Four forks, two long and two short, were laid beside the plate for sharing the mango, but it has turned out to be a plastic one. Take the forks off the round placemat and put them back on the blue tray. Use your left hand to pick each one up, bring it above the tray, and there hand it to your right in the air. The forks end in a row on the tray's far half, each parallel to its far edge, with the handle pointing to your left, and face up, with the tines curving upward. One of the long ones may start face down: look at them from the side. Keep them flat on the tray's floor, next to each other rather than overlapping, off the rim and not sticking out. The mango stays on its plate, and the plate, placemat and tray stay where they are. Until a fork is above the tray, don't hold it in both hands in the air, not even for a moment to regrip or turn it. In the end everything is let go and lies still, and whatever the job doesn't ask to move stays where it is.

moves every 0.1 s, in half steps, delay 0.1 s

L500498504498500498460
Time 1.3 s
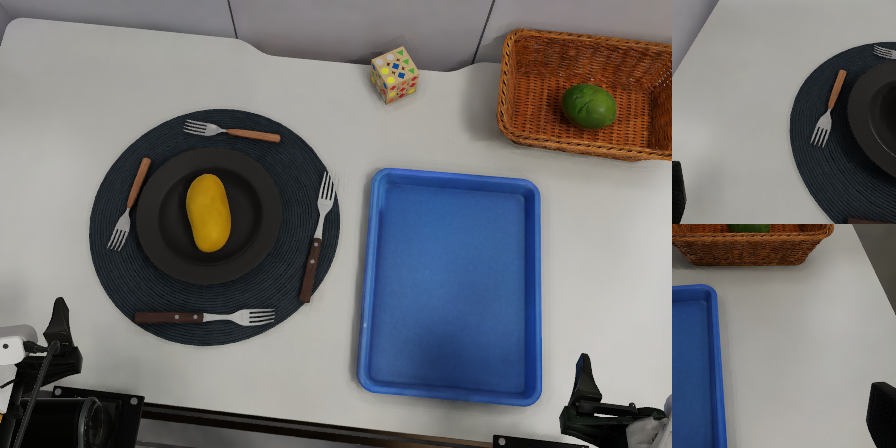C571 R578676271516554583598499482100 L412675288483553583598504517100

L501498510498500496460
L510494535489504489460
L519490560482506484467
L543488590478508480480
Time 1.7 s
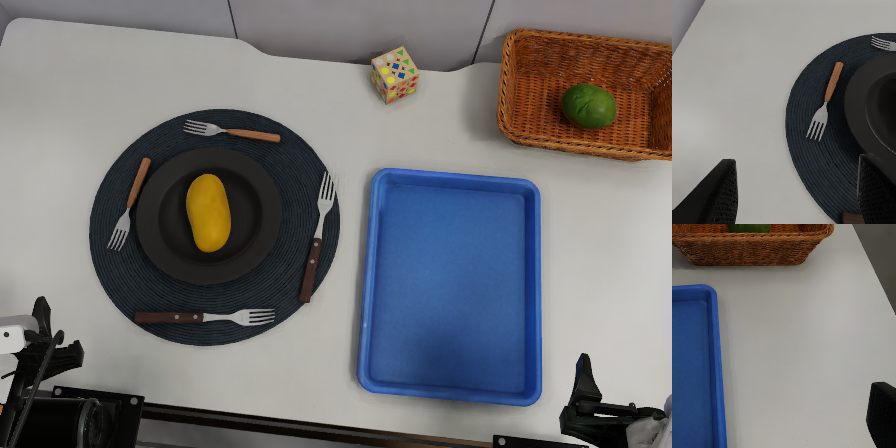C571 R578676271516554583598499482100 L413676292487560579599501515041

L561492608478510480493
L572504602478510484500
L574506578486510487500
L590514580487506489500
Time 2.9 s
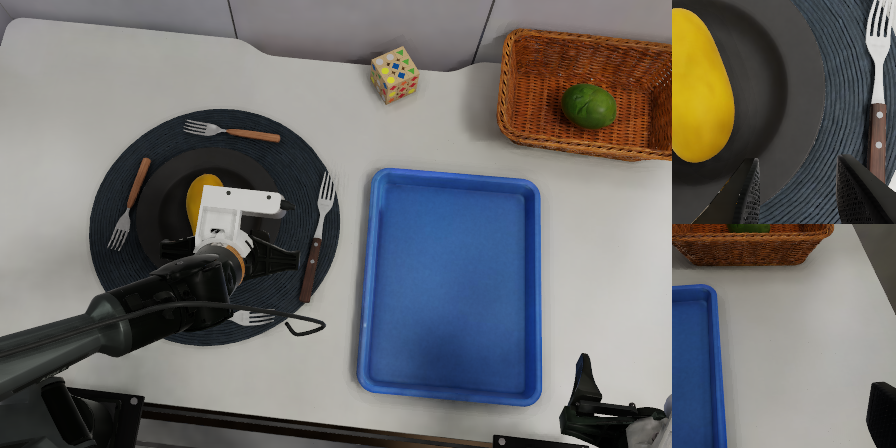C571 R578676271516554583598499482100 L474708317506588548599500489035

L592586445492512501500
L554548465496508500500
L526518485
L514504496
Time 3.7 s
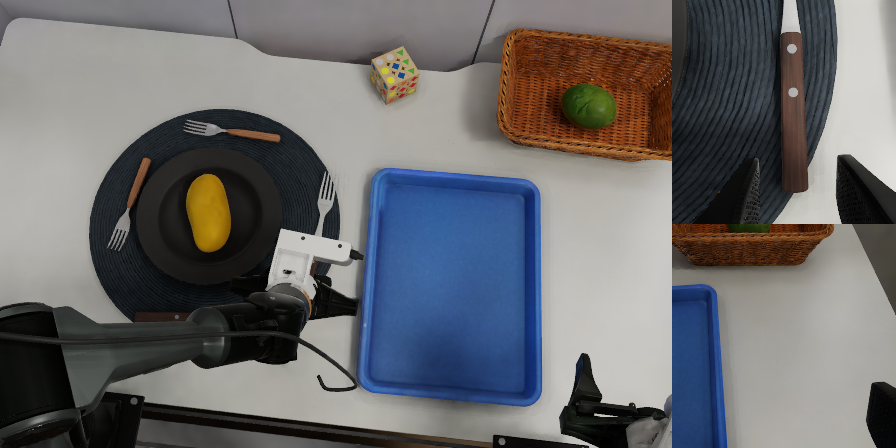C571 R578676271516554583598499482100 L489723309508590542598501481035

L506500499
hold
hold
hold
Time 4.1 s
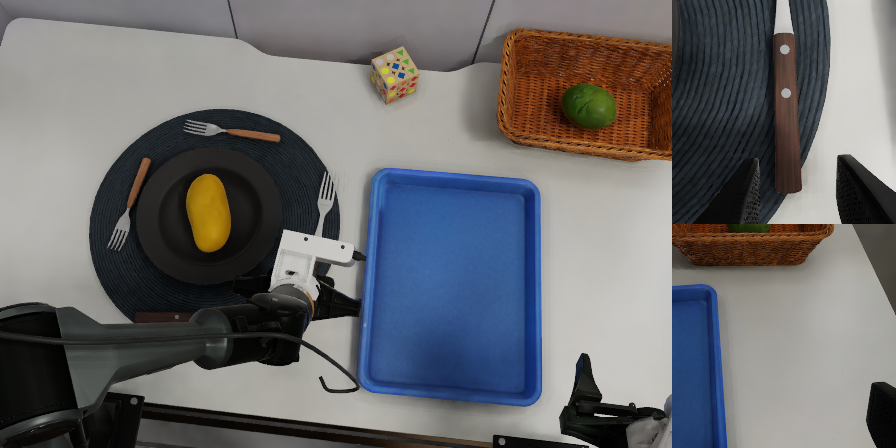C571 R578676271516554583598499482100 L490723308508590543598500481035

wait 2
L498510500
L498522502
L496546500
L492568499
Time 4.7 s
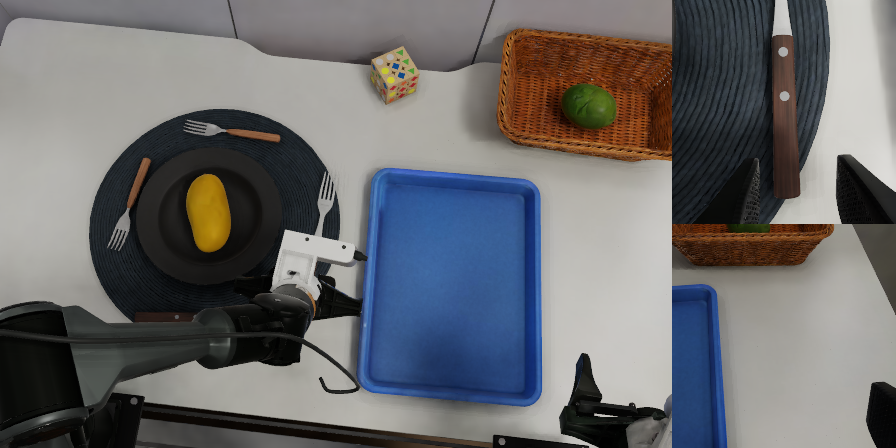C571 R578676271516554583598499482100 L490724309508590543598500481035

L488566497
L488552497
L492534497
L490526497
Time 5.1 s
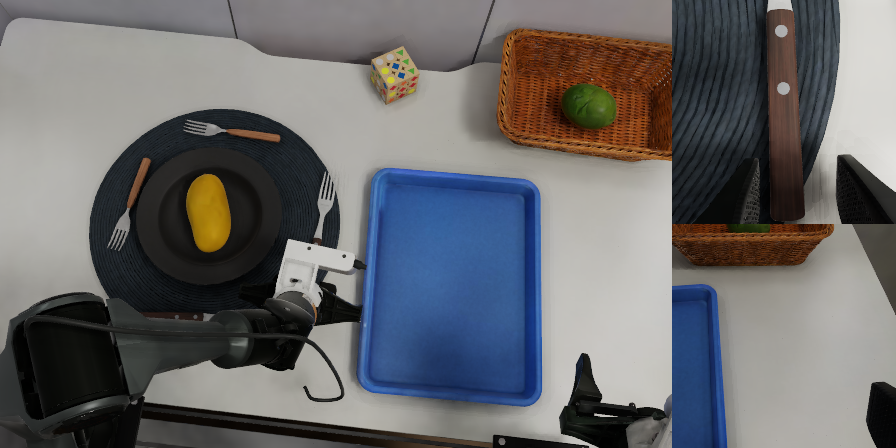C571 R578676271516554583598499482100 L491734309509590543598499480035

L488518497
L488512497
L488508497
L488506497
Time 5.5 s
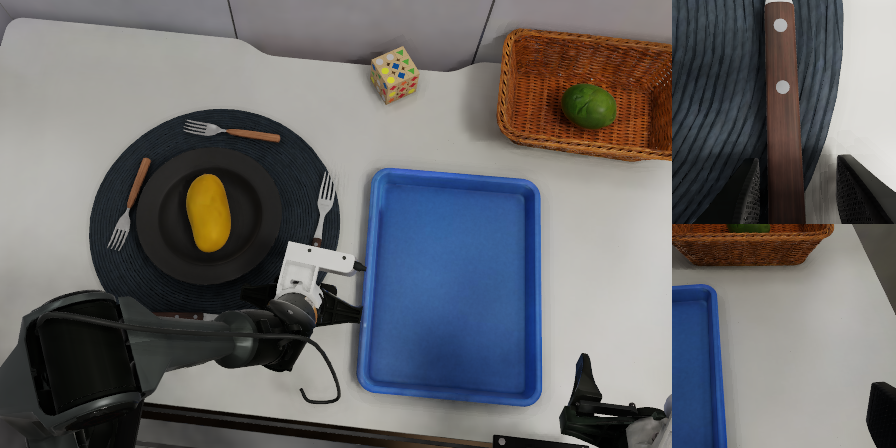C571 R578676271516554583598499482100 L491735309510590543598499480035

L488506497
L488506497
L488504497498498504465
L492500499500498502465
L494498499500498502480
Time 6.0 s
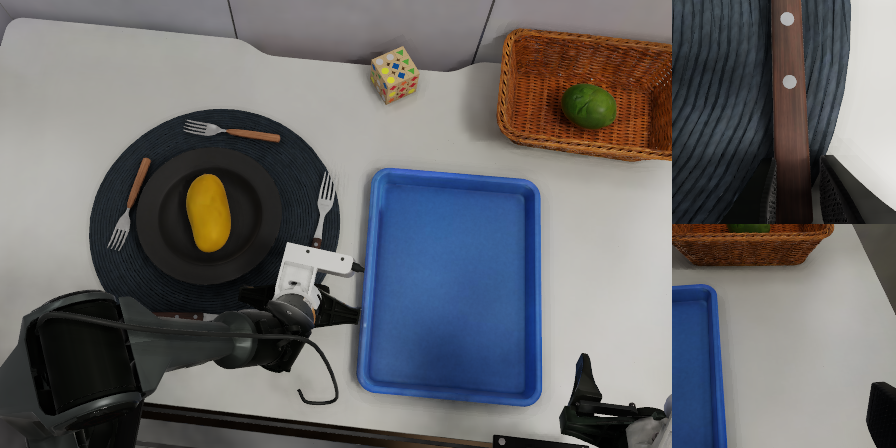C571 R578676271516554583598499482100 L490736309509590543598500480018

L494496501500498502485
L494496499500498502485
L494496501500498502485
L496496500
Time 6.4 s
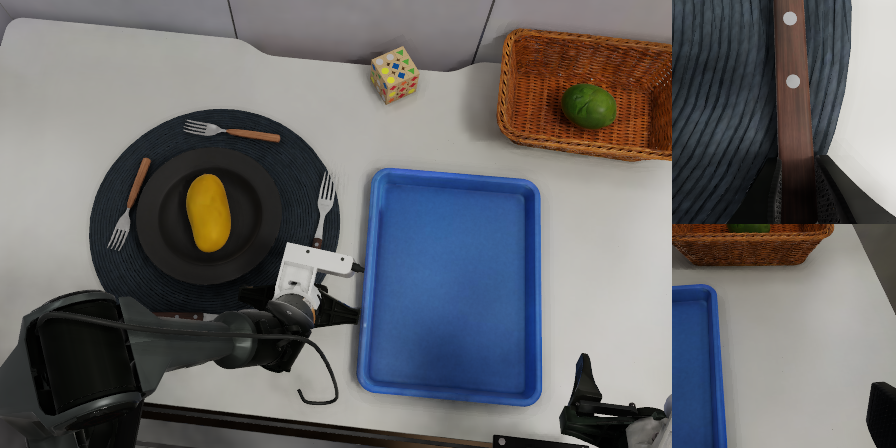C571 R578676271516554583598499482100 L490736309509590543598500480015

L496496500
L496496500
L496496500
L498496502
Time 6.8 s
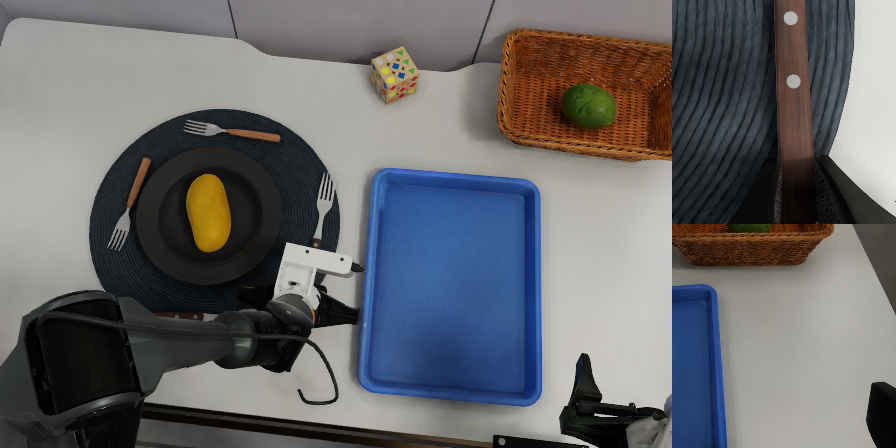C571 R578676271516554583598499482100 L489736308508590542598500481015

hold
hold
hold
hold
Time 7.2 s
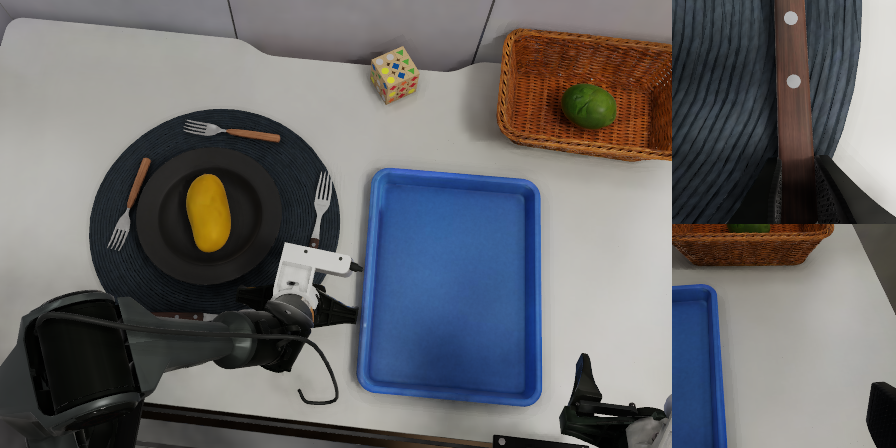C571 R578676271516554583598499482100 L489736308507590543598501482015

hold
R496498504496500504460 L502482502
R495496509495500509460 L502468504
R480490537481504528460 L502440502
R467482562467508548471 L504420502
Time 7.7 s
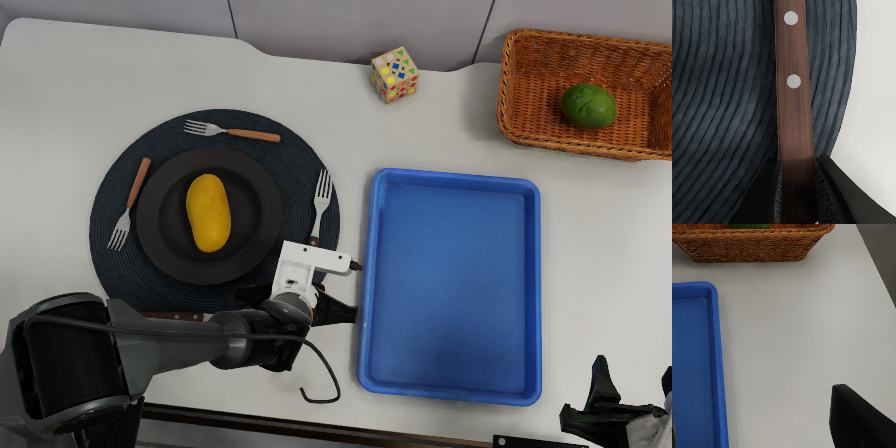C571 R578676272515557581598501482059 L489732308507590543598501481015

R450490603453518566484 L529434505502514500490
R439500630444526573495 L551460506502526500490
R427532648436536570500 L606476514508558501490
R420558656431544564500 L649480521512582503490
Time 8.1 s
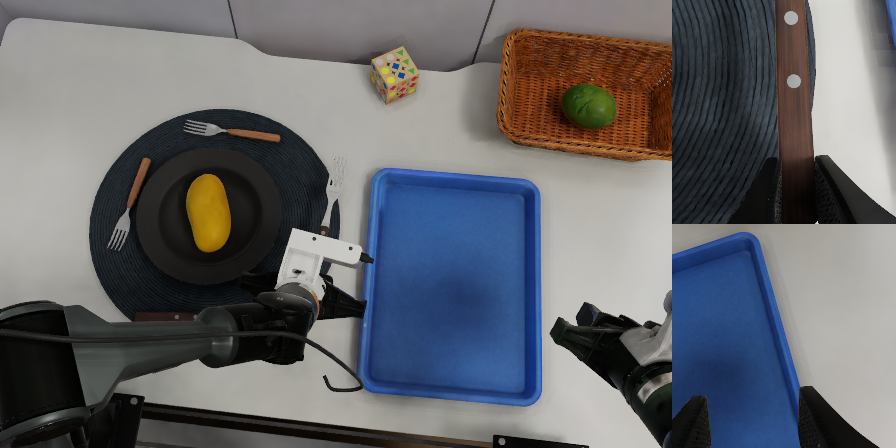C571 R570676287497581559591527468037 L494723310510590543596502473015

R409600650428552557500 L678480524521598504490
R400630643425556547500 L690478520527604503490
R410640611432552534500 L653482514524584501490
R423630583442546523500 L618484508522564499490
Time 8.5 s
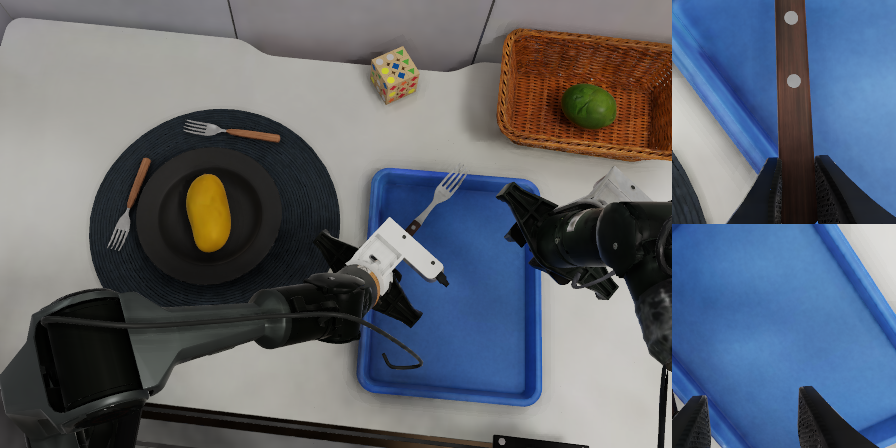C571 R555694311481596520568528432037 L520720314529586542570511430015

R451584548465530512500 L571492502512536497490
R473546525483518506500 L540496499505518495490
R487514514494508503500 L524498497501508494490
R493502509 L520498498499506494490
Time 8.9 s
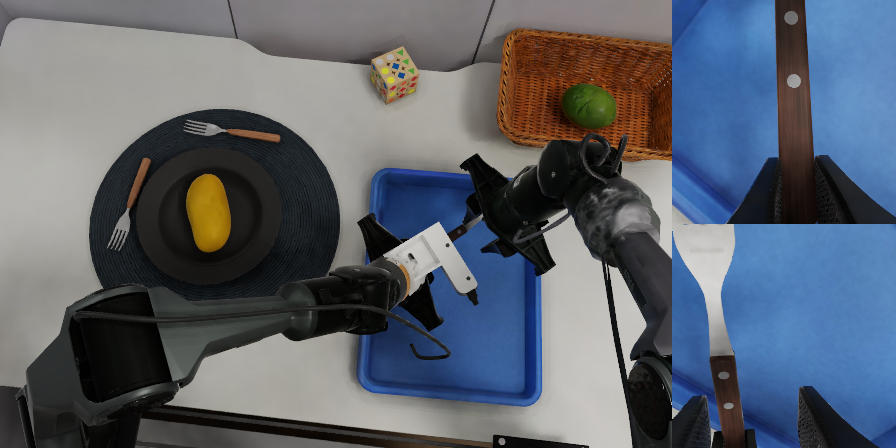C571 R547708319477597503554515417037 L529719314536584542554518418015

R497500506 L520498498499504494490
R496500504 L520496498499504494490
R496502504 L514496500
R496502504 L510498499
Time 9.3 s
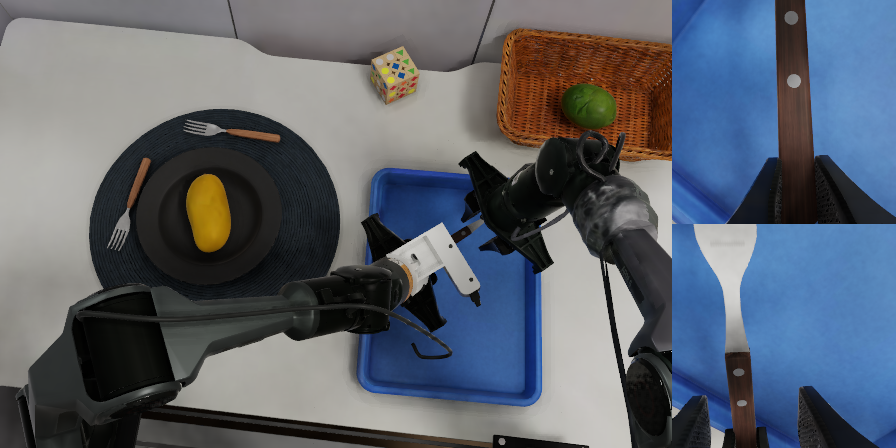C571 R547708319477597503553516417037 L531719314537583541553517417015

R498502502 L504500500
hold
hold
hold
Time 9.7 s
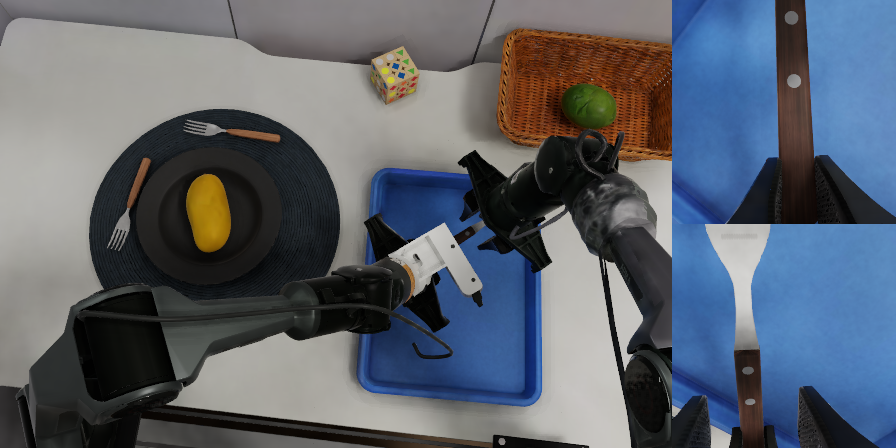C571 R546708320476597503553516416037 L532719314539583540553516417015

R498506500
R496514502
R490528503
R486542502502500498500
R488544497
R491542495
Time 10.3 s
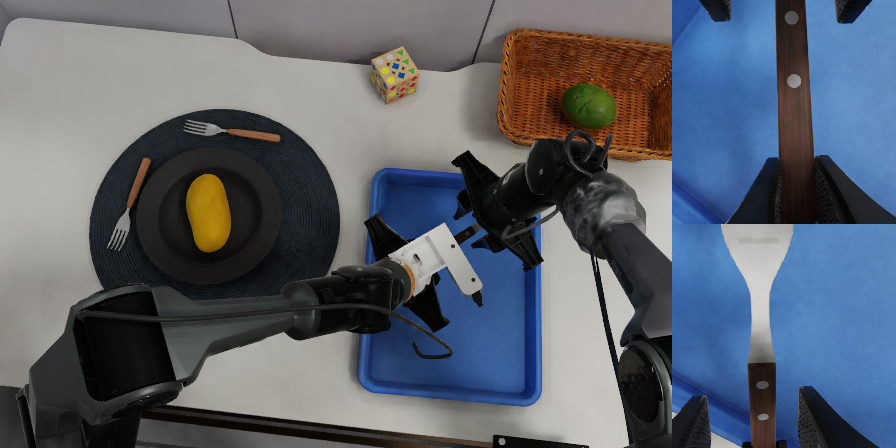C571 R545712321477597505553517417037 L532719314539583540553516417015

R495534495
R497528492
R499518492
R501512492
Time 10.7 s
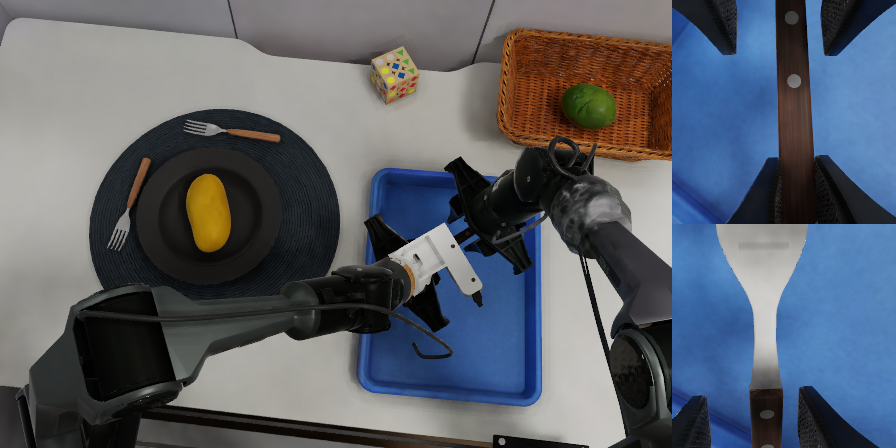C571 R543716322477597505552517416037 L532719314539583540553516417015

R501508490
R501508490
R501508490
R501506490
R501504492498500500464
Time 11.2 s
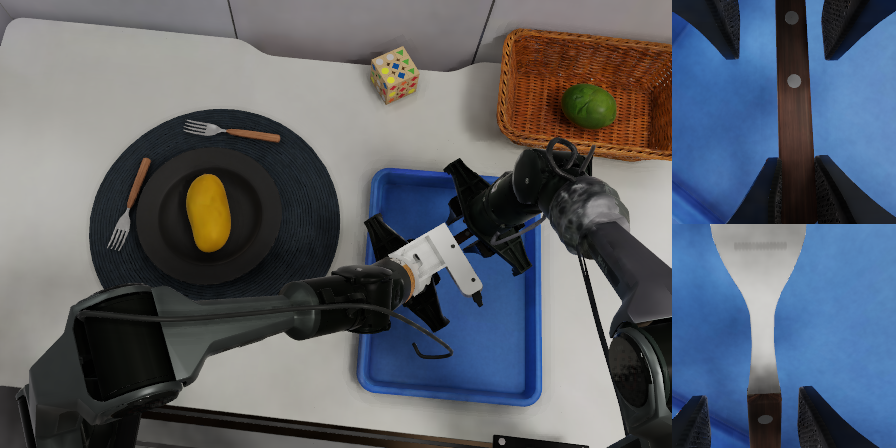C571 R543717321477597505552516416037 L532719314539583540553516417015

R502502496500500500464
R502502498500500500480
R500500500500500500488
R500500500500500500488
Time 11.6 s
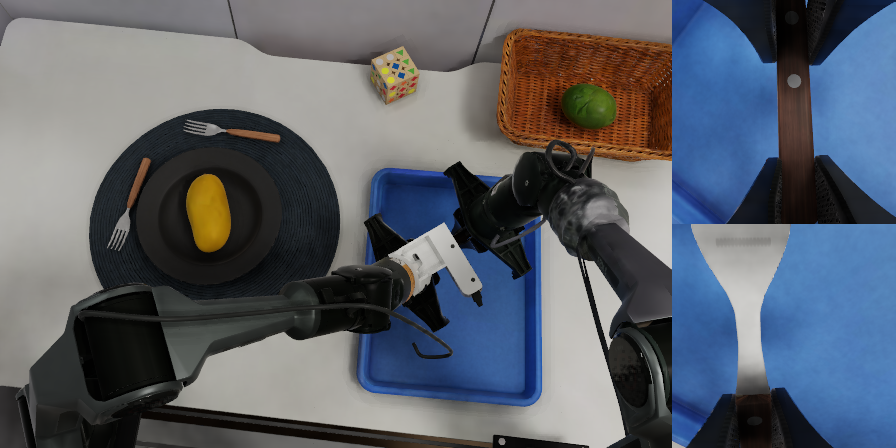C571 R543718321477597504552516416013 L532719314539583540553516417015

R500500500500500500488
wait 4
L500498500500500500517
L500498500500500500517
L500498500500500500513
hold
hold
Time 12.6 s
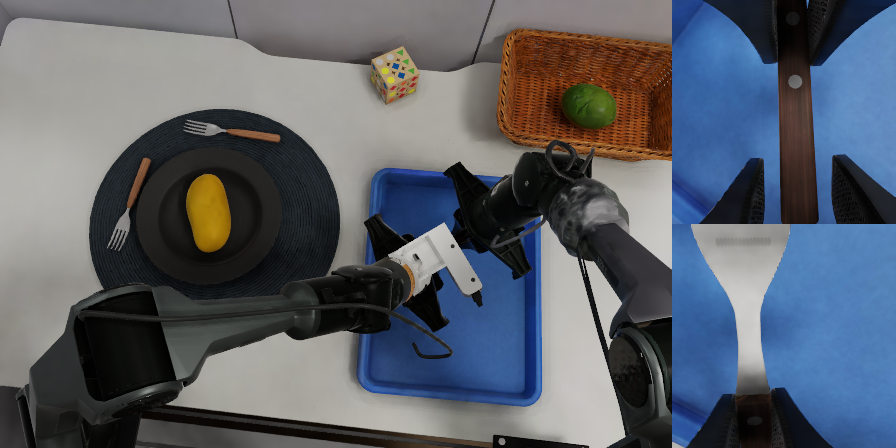C571 R543718320477597504552516416013 L532719314539583540553516417031

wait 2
L500496500
L498492498
R499500506500504500490 L479450478
R499502510498508502490 L459410460
R491518547489544507490 L441406463496490502500
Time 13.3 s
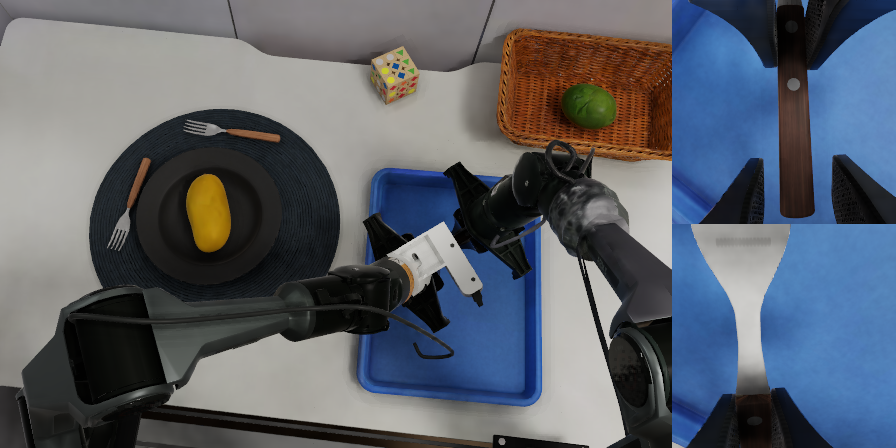C571 R543718320477597504552516416013 L531713313540582541553515417031

R484530586479576512490 L429426474490482503500
R482540605476596517490 L419484532474448501500
R488544604474600517490 L413530583460422501500
R494530569479570512490 L402560624445392494500
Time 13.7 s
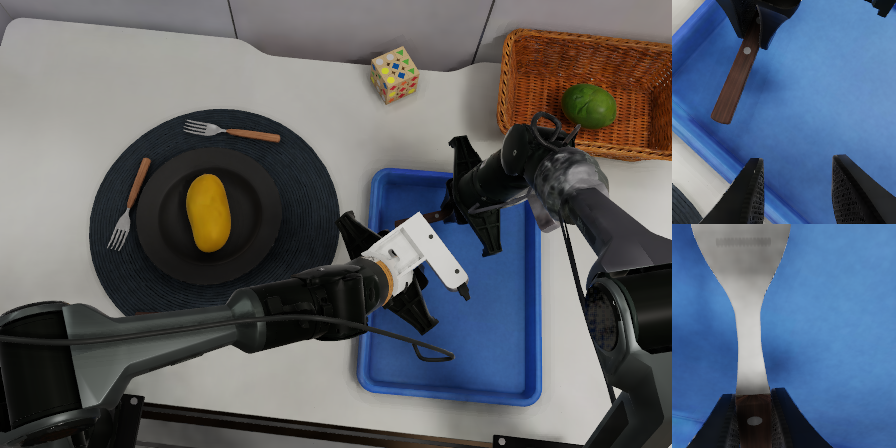C571 R540724333473596504516508402013 L522701312536584540565508425031

R498516538489542507490 L395566637438378489500
R500502514495516505490 L390566630438372483500
R501496508498508502490 L389562620437372479500
R503494508 L388556610439374475500
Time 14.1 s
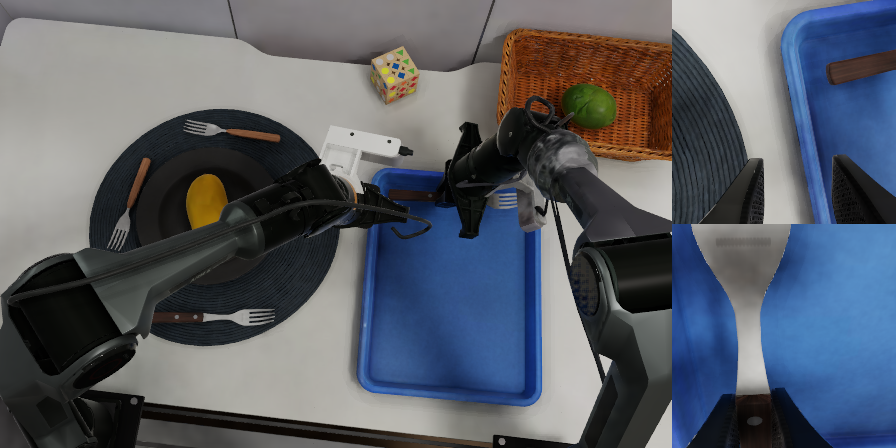C571 R539728339471595504493502400013 L504710335519593530598486484031

R503494506 L389550604438376471500
R503494506 L389542598440378467500
R503494506 L388538594441380465500
R504496504 L385528588443384460500
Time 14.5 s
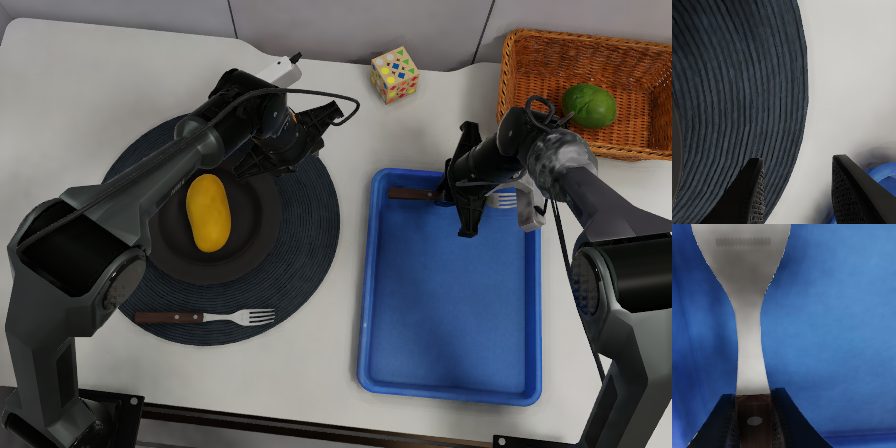C571 R539728340470595505491502400013 L482718357522597511572476565031

R502498502 L387522584445388456500
L403514568453408461500
L421508551462426466500
L456506523475458479500
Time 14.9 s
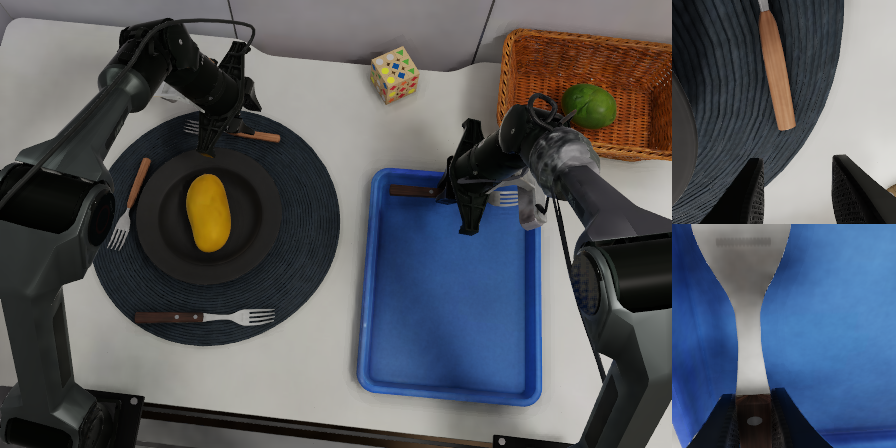C571 R539727341470595505490502400013 L466721370537593507524483596031

L482506504484478488500
L497506494489494495500
L501508492492498499500
L503508490492500499500
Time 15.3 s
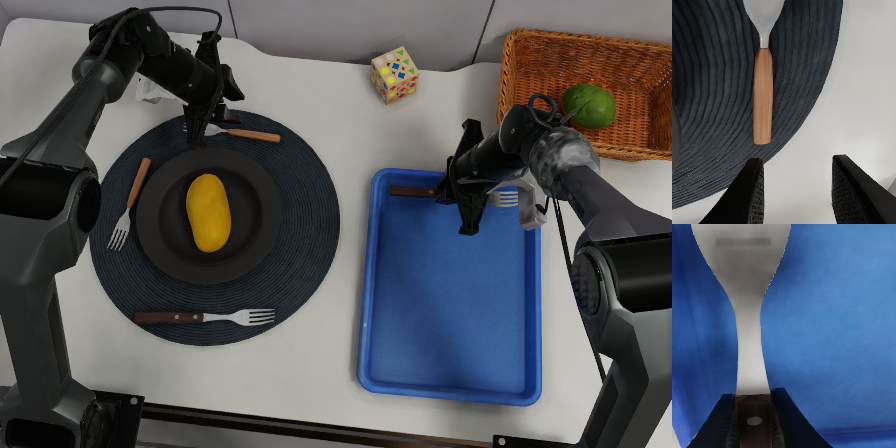C571 R539727340470595505490502400013 L462721373543590507510488599031

L501508490492500499500
L501510490494500499500
L501510490494500499500
L501508492
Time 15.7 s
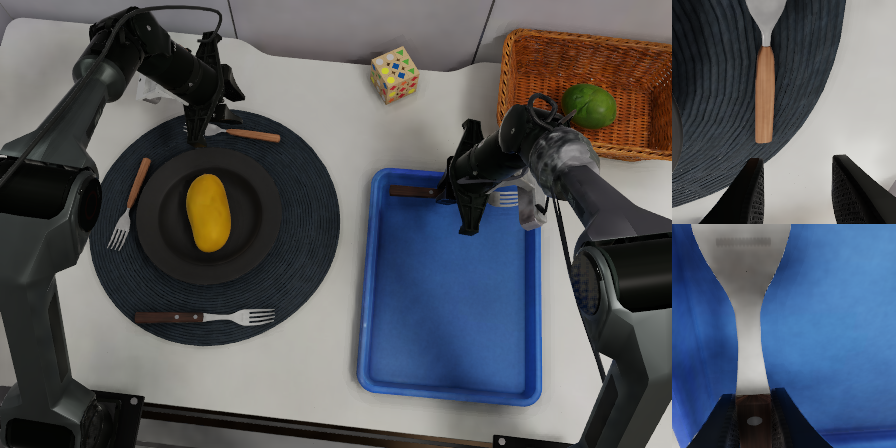C571 R539727340470595505490502400013 L462721372543590506510489599031

L499506492
L499504494
L500502496
hold
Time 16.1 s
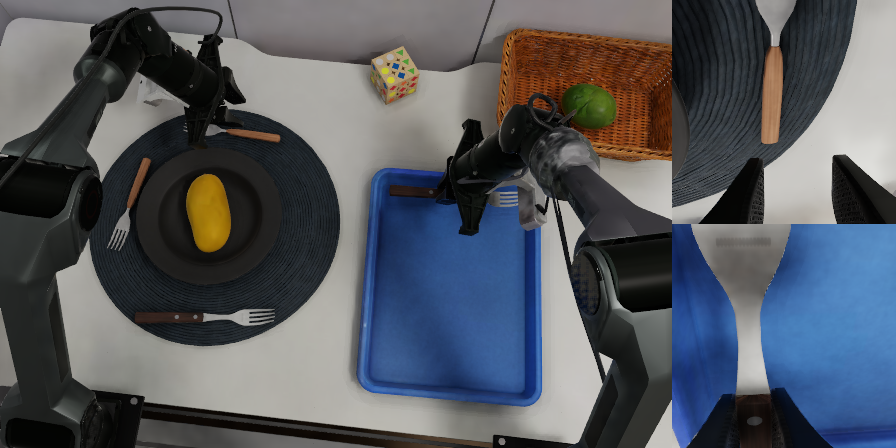C571 R539727340470595505490502400013 L462722371543590504510490599031

hold
L498510498498500500500
L498516498496502500500
L498530498492504501500
R500502500 L496540498490506501500
R502514500 L496542502490508501500
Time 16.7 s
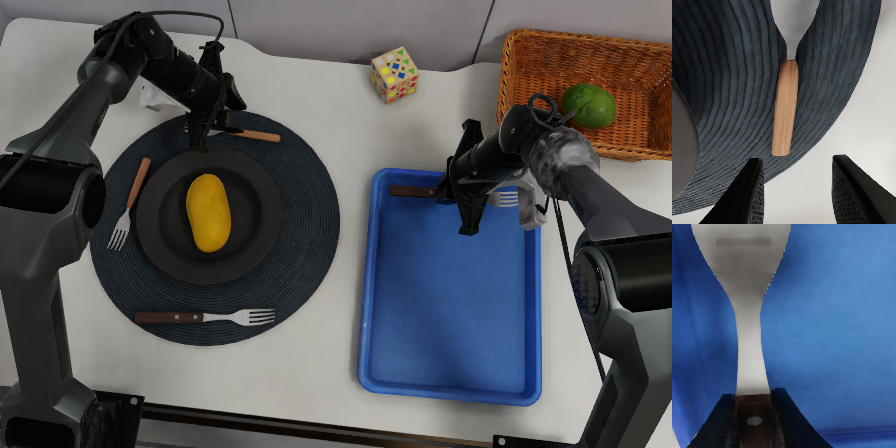C571 R539727340470595505490502400013 L462725370543590500510495599031

R502526500 L496542504492508501500
R504534502 L497538506496506500500
R506536501 L497534506498506500500
R506536499 L497528508
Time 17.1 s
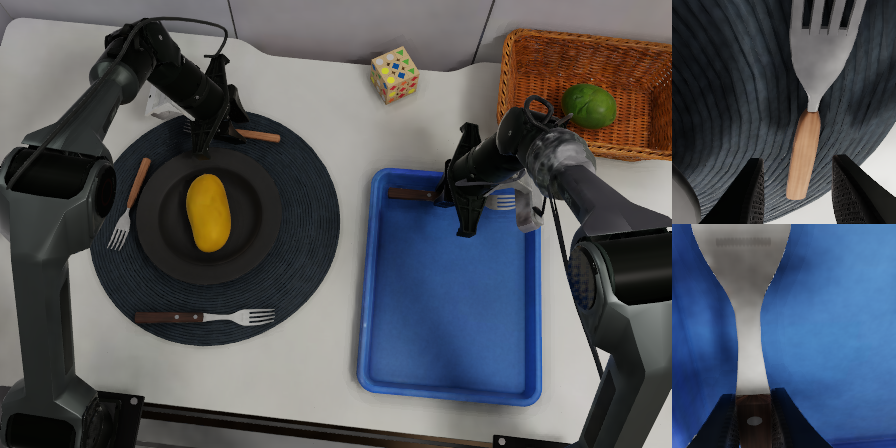C571 R539731340470595504490501400013 L462734369543590493513502599031

R506536497 L499524510
R506526497 L499514510
R506518497 L499506512506502499500
R504510498 L499506512
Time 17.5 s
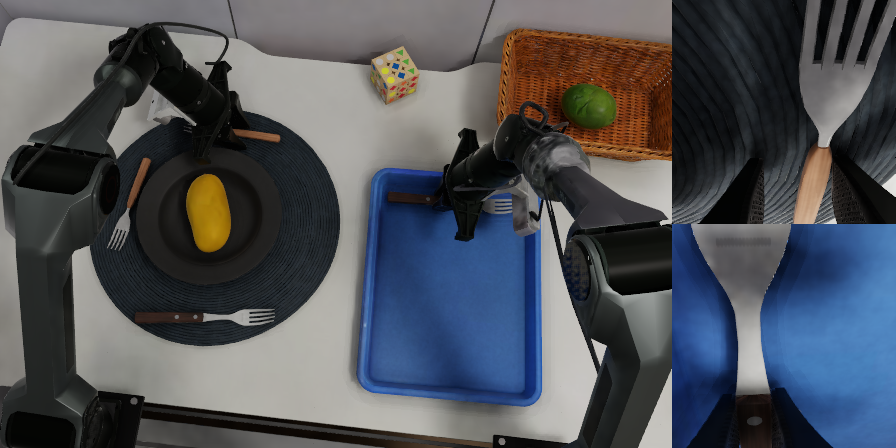C571 R539735341470595504490501401013 L462737369543590491514503599031

R504508498 L499506510
R505508495 L499506510
R505508495 L497506510
R504506496500500500514 L499506508504500500469
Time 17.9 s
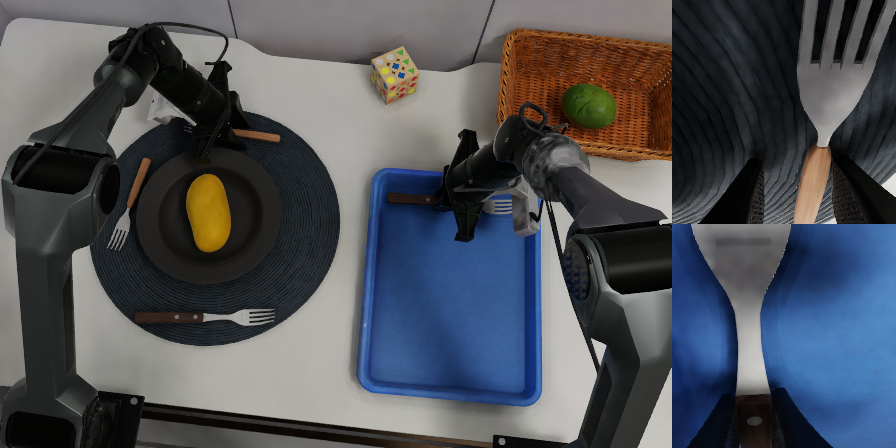C571 R539735340470595504490501400013 L462737369543590491515503599031

R502502500500502500513 L499504508504500500469
R502500500500502500509 L498502500500500500483
L498500496498500502490
L498500496498500502490
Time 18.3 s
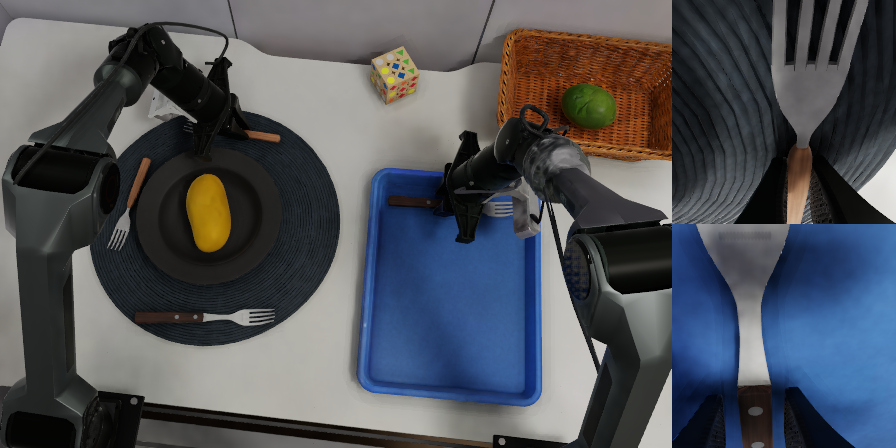C571 R540736340470595504490501401024 L462737371544590494514500599011

L498500496498500500490
L498500496
L498500496
L498500496
L498500496
L498500496
L498500496
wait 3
R498484500 L498484498502500502490
R498466500 L500468500504498502490
R498434502 L500438500510496501490
R500408498 L502410502516494500490
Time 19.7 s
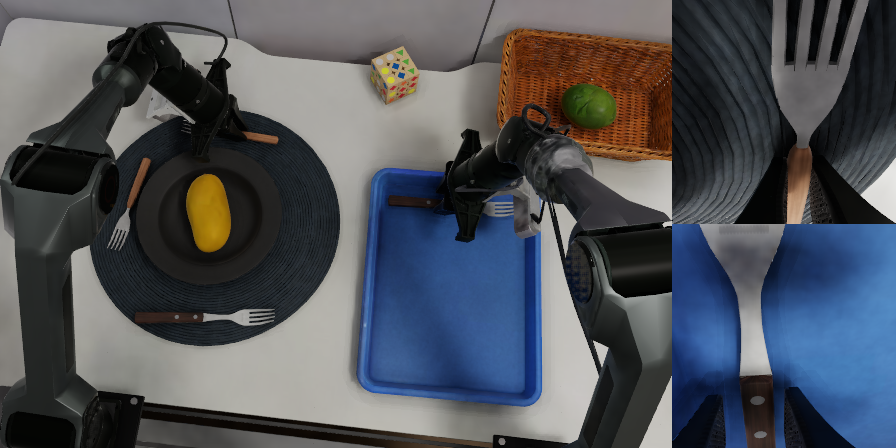C571 R540733340469595505488501401024 L461736370543590493515500599010

R503416492502494496500 L529420503516494496490
R508434483503492492500 L555442502513494494490
R528424448507484473512 L609466487513494490490
R547404416511480456512 L660474473514494484490
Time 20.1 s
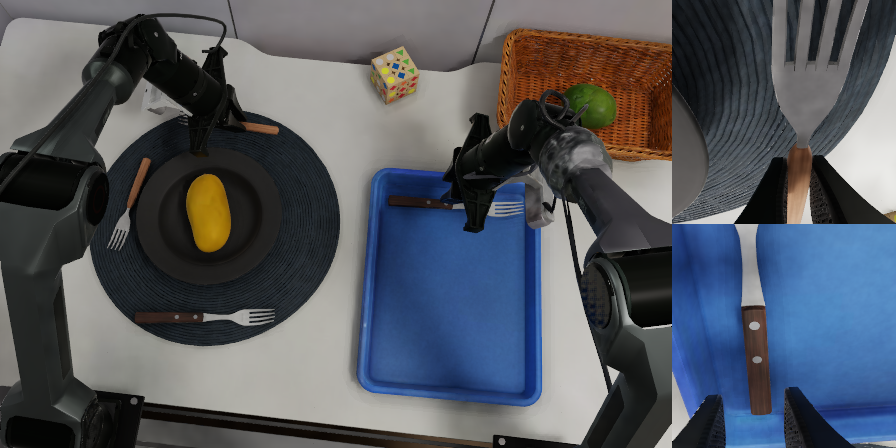C571 R541719339473596508489505401031 L466727368543590499513496599010

R552406409513480454505 L694468455514492478490
R553420423511484458500 L703462444513490476490
R537454453507490473500 L695458431511488475490
R521480475502494484500 L688456420509488475490
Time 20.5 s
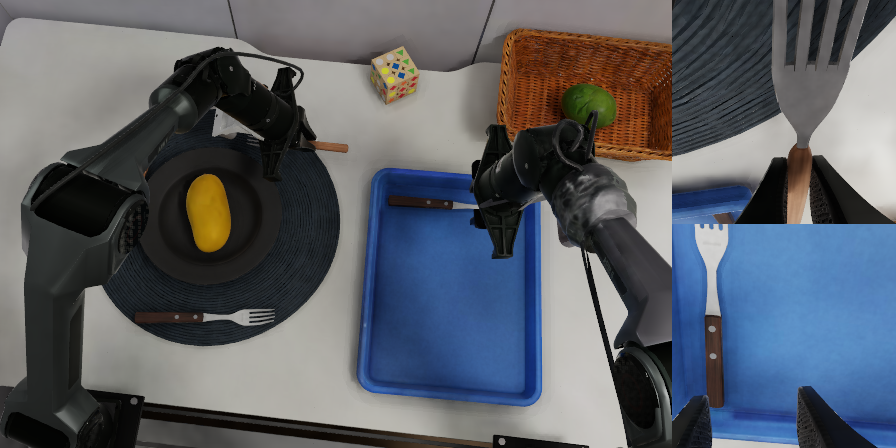C571 R548705327491599513500513401036 L493726359549587502511491599010

R509496489499496492500 L676454407507486473490
R503500494497496494500 L665454398505486473490
R501500494 L648454392503484473490
R501500494 L634454390501484474490
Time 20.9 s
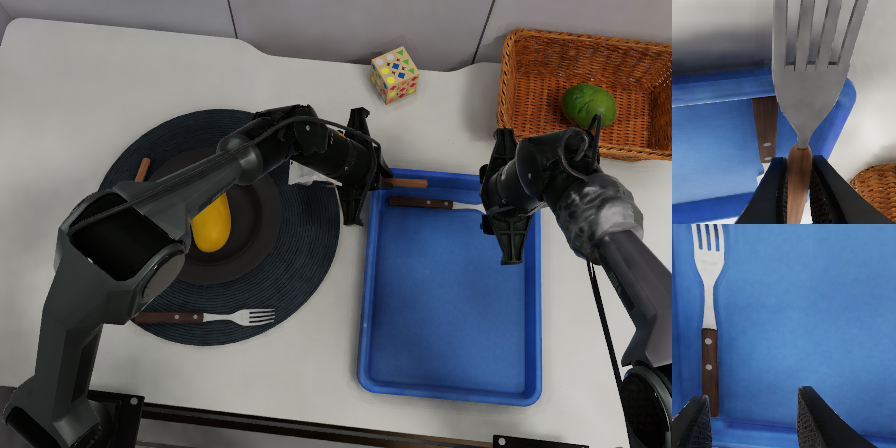C571 R550704325495599514500514401036 L520723342558581506506489599010

L599458414499486478490
L571460439500488482490
L539466473503490488490
L522468495503490490490
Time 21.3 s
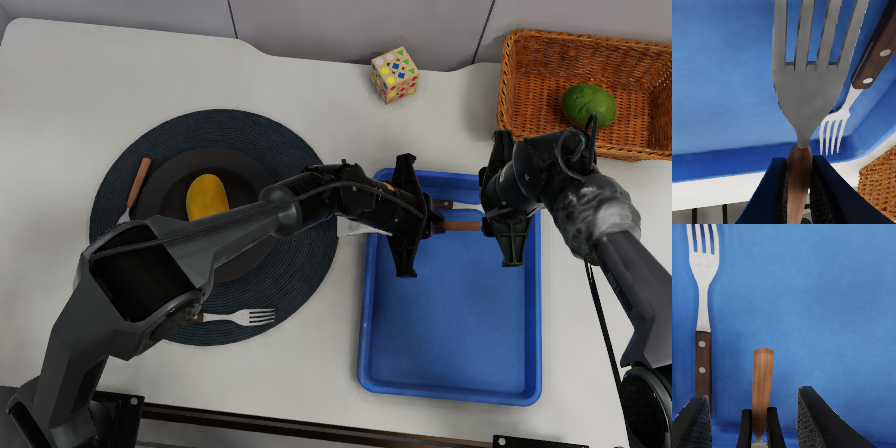C571 R550704325496599513502513401036 L535721326564577506502490599010

L513470505503492492490
L511472505503494492490
L511472505503494494490
L511472505505494493490
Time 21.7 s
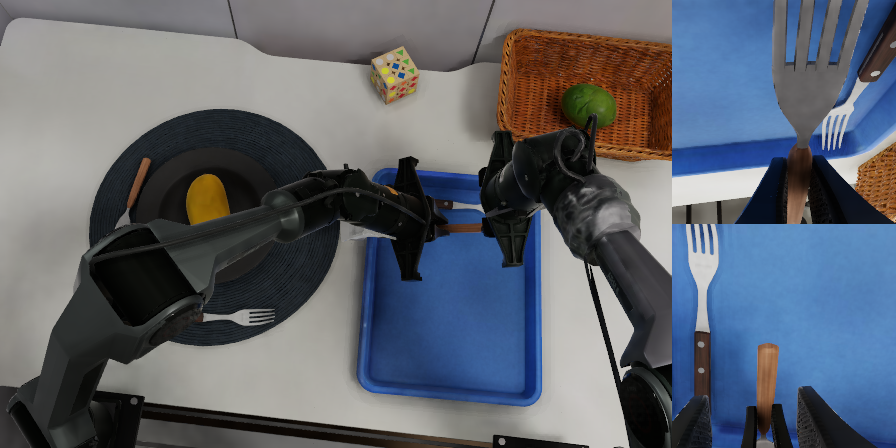C571 R550704325496599513502513401036 L536721326564576507500490600010

L509476507503496494490
L506486503
L504494500
L504498500
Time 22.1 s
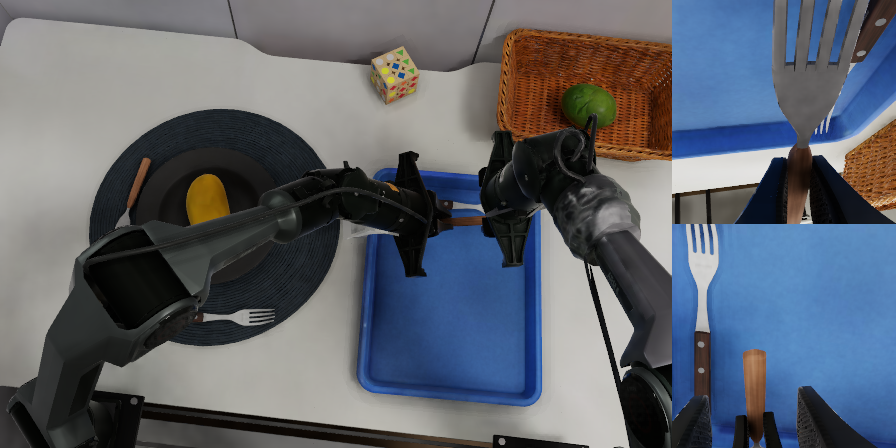C571 R550704325496599513502513401036 L537718327566574510497489599010

L502498498
hold
hold
hold
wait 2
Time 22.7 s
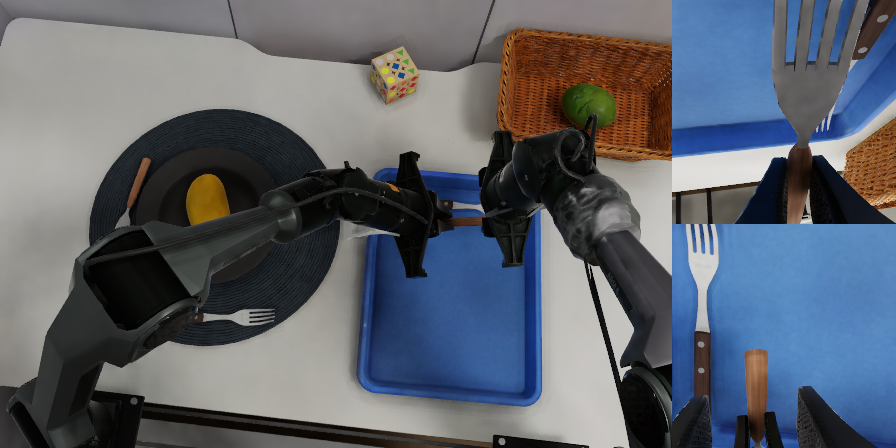C571 R550704325496599513502513401036 L537718326566574510498489599010

R498506502
R498516502500502502500
R494534503
R494552503
R494556503
R494550503
R494536503
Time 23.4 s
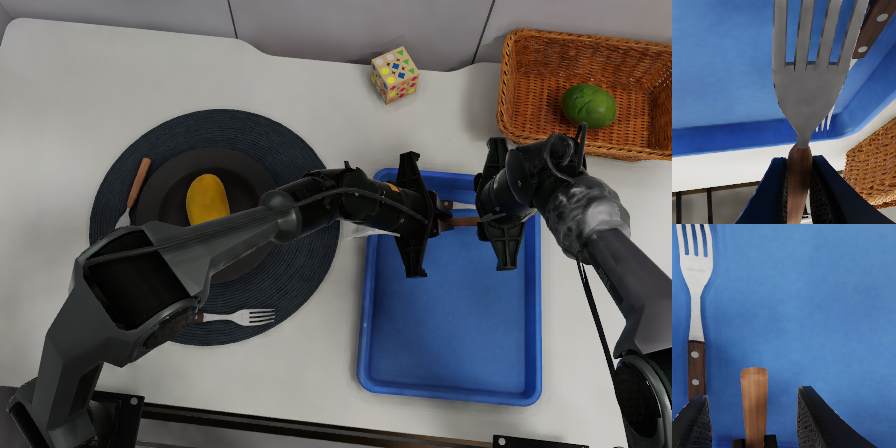C571 R549710325496599513502513401036 L537718326566574510498489599010

R496530502
R498522500
R498516498
R500512498
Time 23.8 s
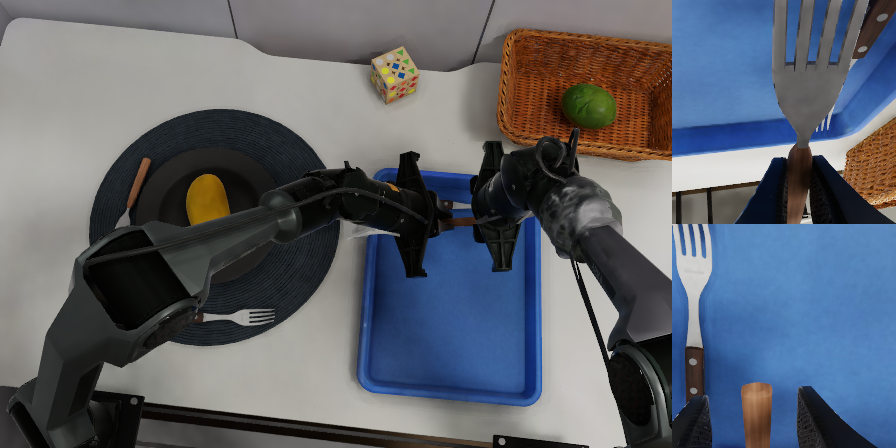C571 R549713326496599513502513401036 L537718326566574510498489599010

R500512498
R500512496
R500510498
R500508498498502502464
R498506498498502502464
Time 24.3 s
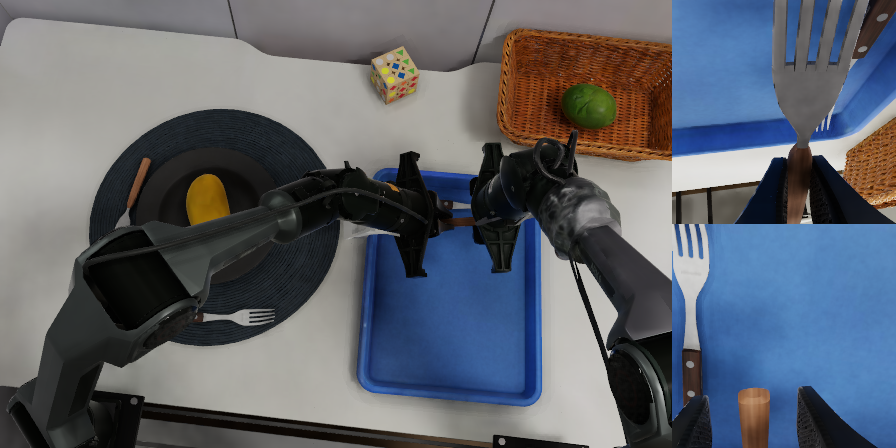C571 R549714325496599513502513401028 L537718326566574510498489599010

R498502498500502502480
R498502498500502500489
R498502498500502500489
R500500500500502500489
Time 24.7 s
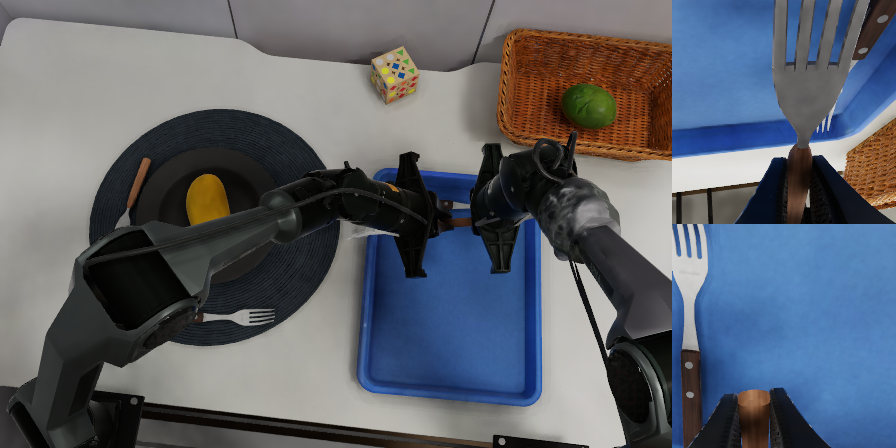C571 R549714325496599513502513401012 L537718326566574510498489599010

hold
hold
hold
hold
L502498502500500500522
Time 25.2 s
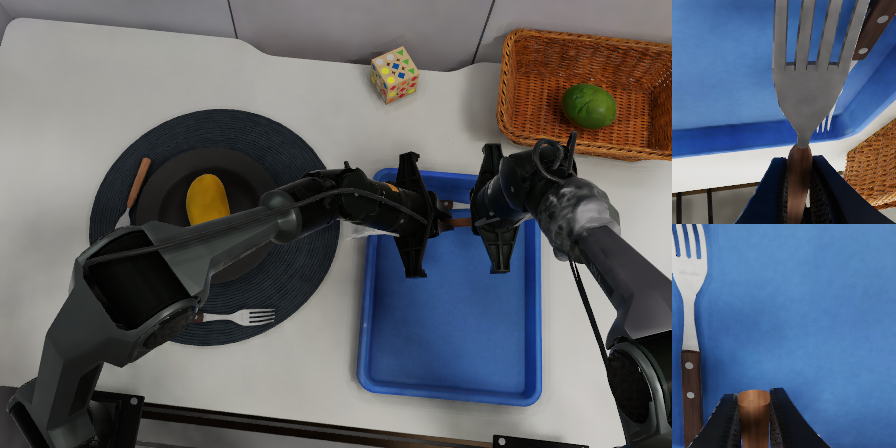C571 R549714325496599513501513401012 L537718326566574510498489599010

L502500502500500500522
L502498502500500500516
L500500500
hold
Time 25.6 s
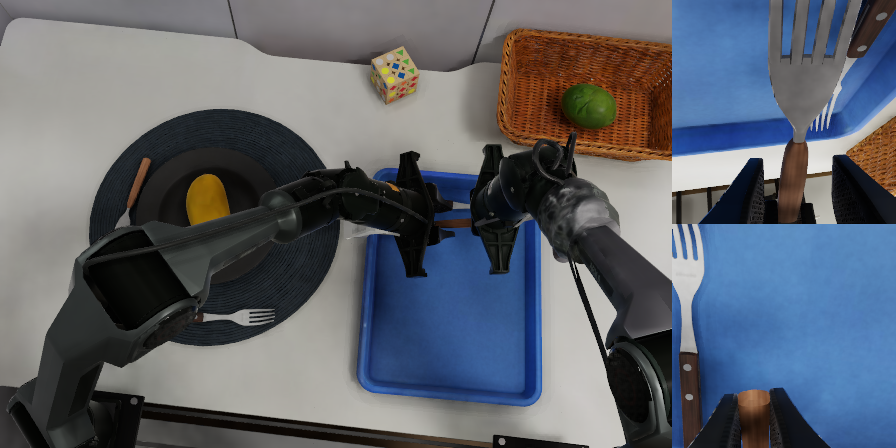C571 R549715325496599512500512401012 L537718327566574510498489599031

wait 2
L498498500
L496496498
R498500500500496500490 L461458494
R498500502500492500490 L428420490
R493504505499466494490 L396416492498500504500
